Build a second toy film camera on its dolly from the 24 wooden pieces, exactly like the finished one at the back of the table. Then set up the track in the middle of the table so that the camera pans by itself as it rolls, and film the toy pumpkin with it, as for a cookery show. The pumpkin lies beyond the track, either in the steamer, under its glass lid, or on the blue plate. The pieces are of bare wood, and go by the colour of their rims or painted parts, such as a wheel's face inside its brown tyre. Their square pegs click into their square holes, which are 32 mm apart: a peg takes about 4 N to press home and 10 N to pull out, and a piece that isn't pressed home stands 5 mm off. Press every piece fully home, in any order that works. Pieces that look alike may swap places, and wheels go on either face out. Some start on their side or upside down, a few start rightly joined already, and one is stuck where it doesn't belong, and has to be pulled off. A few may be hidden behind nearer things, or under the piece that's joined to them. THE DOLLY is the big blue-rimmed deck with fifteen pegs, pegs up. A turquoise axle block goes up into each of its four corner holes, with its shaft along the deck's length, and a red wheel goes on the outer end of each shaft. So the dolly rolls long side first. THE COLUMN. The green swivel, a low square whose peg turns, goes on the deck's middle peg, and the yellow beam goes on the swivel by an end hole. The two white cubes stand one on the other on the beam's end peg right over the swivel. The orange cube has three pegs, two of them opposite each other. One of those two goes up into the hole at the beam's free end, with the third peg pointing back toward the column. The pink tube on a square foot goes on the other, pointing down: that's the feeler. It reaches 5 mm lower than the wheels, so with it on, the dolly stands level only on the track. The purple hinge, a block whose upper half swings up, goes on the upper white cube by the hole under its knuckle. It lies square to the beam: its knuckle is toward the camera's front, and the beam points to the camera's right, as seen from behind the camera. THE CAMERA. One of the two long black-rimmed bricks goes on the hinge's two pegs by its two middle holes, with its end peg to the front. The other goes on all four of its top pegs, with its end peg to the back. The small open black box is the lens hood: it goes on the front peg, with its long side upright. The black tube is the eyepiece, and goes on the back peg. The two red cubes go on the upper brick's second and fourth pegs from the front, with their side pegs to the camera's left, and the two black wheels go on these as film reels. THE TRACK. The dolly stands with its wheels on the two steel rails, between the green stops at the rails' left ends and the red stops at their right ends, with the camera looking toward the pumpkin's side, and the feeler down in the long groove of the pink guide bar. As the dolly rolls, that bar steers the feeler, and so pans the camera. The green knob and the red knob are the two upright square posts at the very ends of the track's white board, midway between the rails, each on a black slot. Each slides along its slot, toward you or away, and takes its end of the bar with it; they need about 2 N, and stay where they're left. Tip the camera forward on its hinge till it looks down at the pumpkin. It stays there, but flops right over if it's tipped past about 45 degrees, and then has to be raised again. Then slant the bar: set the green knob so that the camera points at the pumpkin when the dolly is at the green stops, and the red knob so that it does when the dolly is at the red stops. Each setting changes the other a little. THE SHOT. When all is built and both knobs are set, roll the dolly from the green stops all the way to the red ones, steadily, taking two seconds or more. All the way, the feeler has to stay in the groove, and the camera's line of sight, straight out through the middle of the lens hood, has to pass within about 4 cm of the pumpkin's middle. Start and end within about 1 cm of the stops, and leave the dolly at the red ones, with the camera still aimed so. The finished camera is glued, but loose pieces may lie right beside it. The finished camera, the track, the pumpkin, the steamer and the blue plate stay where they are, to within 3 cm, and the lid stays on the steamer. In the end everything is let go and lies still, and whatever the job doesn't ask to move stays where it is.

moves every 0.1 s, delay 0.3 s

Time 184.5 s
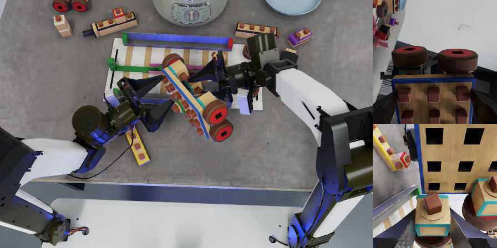C570 R497658337403524492474407527031 L486650330584492554475407525077

R498500498
R497500498502500500490
R497500499
R497499499
R498499500
hold
